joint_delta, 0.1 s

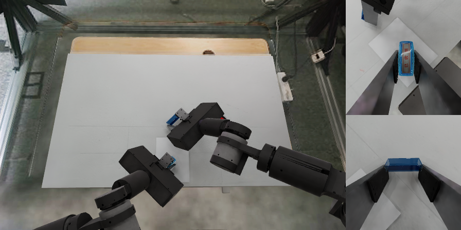R joints 165 -96 -19 50 76 -34 -158, 556 -22 21, 39 40 -83, 71 -71 -1, 47. L joints -107 -101 158 -94 2 80 -27, 411 9 45, 38 -38 -84, -70 -71 0, 19. Camera 251 28 784, 40 -4 -92, -2 -100 4

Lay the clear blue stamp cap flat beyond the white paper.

R473495544491453479498494 L520478479508521510527481
